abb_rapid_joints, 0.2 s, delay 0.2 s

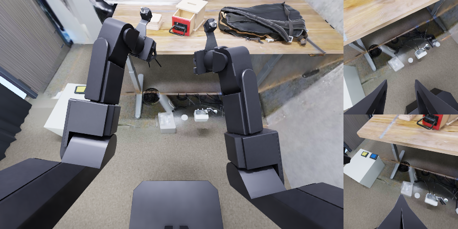R joints -23 -2 10 -100 -15 6 71, 632 -61 172, 71 39 -59, 39 -91 -13, 0. L joints 35 -5 -11 87 21 -15 -82, 676 107 170, 56 -31 -77, -49 -87 -1, 42. Torso joints 20. Base. Camera 218 24 509, 50 0 -87, 0 -100 0
T_ROB_R: MoveAbsJ [-22.8,-2.1,10.2,-100.1,-15.2,5.8,70.7], vmax, fine, tool0;
T_ROB_R: g_MoveTo 0.0;
T_ROB_L: MoveAbsJ [35.2,-5.2,-11.1,87.0,20.9,-14.8,-81.9], vmax, fine, tool0;
T_ROB_L: g_MoveTo 41.9;
Set_torso [20.0];
Set_base [0.0,0.0,0.0];

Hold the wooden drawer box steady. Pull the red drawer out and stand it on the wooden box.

T_ROB_L: g_MoveTo 41.6;
Set_base [19.6,-5.0,0.0];
